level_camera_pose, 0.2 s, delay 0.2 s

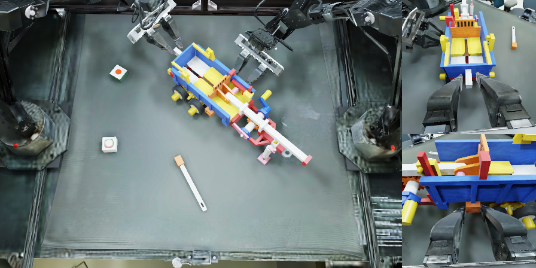R 105 922 501, -62 42 -66, -73 -1 68, 24. L -64 862 572, 66 45 -60, -67 -1 -74, 22. Camera 993, 0 93 35, 100 0 0
R526731375438542434427499568024 L484715393566545440433499426022

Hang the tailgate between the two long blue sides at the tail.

R526731375438542434427499568000 L482714394566544440433500426022
